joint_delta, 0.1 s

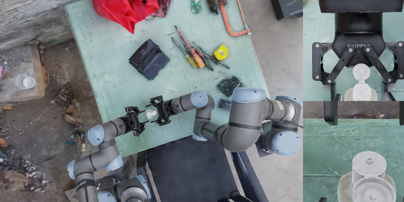R joints -27 -129 -126 37 111 -16, 315 114 42, 0 82 -58, 100 -1 0, 79. L joints -88 -76 -141 -55 50 93, 315 136 135, 0 -65 -76, -100 1 0, 48. Camera 382 38 1694, -1 3 -100, -32 -95 -2

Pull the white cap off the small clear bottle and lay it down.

R502494505501498502499 L500500500500500500499
